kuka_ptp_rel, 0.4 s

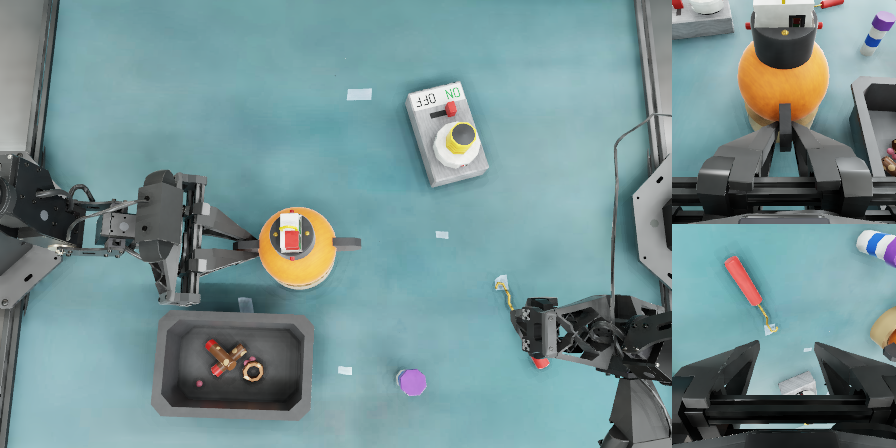R joints 40 -13 46 -25 44 -37, -123 -213 107, 12 31 -94, -5 95 31, 54. L joints -8 2 71 -11 -46 2, -32 132 65, -2 -88 -48, -100 0 4, 10. Camera -151 35 781, 20 -2 -98, 0 -100 2

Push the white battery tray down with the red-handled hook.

R: PTP_REL {A1 6.32, A2 8.60, A3 -3.83, A4 -1.62, A5 6.79, A6 -4.41}
L: GRIP(0.0)
